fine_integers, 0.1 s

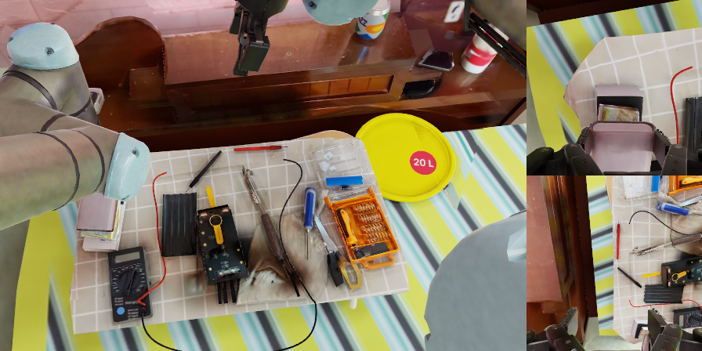R 530 -15 275, 0 26 -97, -100 0 0, 75. L 409 244 69, -20 2 -98, -11 -99 0, 65. Camera 70 -3 840, 41 -6 -91, -7 -100 3
52979,-1462,27546,-20833,20809,2759,7517,40925,24370,6876,-31097,1758,3180,6547

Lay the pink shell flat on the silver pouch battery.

52972,-1465,27569,-20828,20811,2775,7520,40913,24472,5502,-31066,1755,3239,2599
